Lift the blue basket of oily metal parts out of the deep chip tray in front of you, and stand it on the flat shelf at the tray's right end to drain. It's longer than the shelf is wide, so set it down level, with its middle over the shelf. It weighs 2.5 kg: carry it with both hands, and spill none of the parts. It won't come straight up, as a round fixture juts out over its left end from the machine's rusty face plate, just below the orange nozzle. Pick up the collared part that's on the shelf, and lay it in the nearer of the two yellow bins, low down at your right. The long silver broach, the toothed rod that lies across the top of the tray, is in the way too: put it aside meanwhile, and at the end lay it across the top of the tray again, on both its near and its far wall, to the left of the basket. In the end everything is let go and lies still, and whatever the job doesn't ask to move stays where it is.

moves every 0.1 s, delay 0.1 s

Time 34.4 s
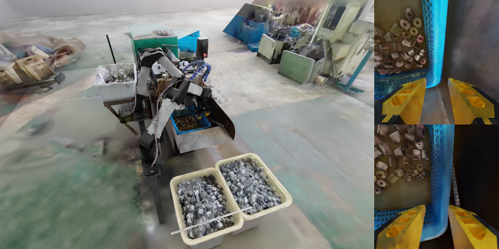C540 R529699509514596523592478534039 L474693518471596503409473467038

R502490514503500498500 L494505503
R501489513503500498500 L495504503
R501490513503500498500 L495504502
R500492511 L495504502
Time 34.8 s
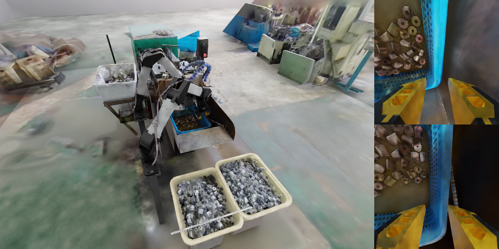C540 R529698510515596525591477533039 L473694518470595503409473468038

R499493509 L496503502
R499496506 L498502502
R499499502 L499501501
hold
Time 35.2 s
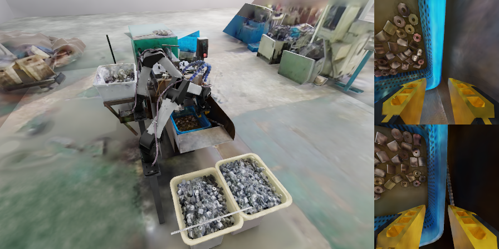C540 R529696513517595527591475533039 L472695519469595503410472468038

hold
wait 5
R502510504 L497510504
R505519508 L493519508
R505528510 L489526509
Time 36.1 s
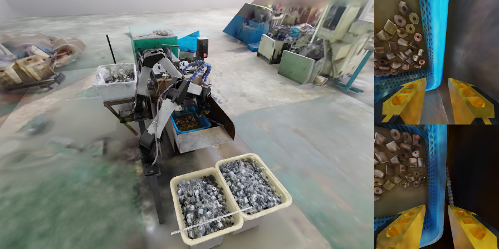C540 R530699514516595526591475533039 L472698520471596503409473467038

R504531511 L488528507
R503526512 L491526505
R502520512 L492523504
R502510509 L495513502
